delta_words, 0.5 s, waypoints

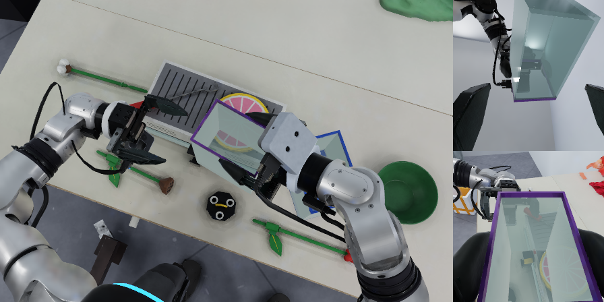R 16 544 164, -80 35 49, 52 0 85, 68. L -86 623 195, 92 -23 -32, 36 15 92, 80. Camera 827, 0 96 26, 100 0 0

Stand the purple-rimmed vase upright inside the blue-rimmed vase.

R right 81 down 3 near 4 tipnear 1 cw 21 close 40 L right 9 down 4 away 9 tipnear 24 ccw 4 tipright 1 close 10
